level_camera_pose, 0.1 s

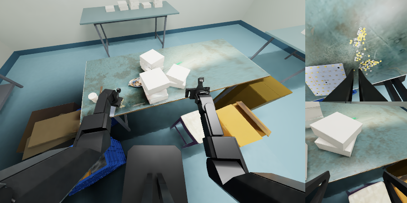R 296 513 395, 10 52 85, 99 -13 -3, 99. L -273 651 333, 0 100 0, 99 0 -17, 9. Base. Camera 672, 0 87 50, 100 0 0
R574628349510552585599487497099 L432663333500600500599500483009 B500500500

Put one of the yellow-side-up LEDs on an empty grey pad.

L431664333500600500599500483011
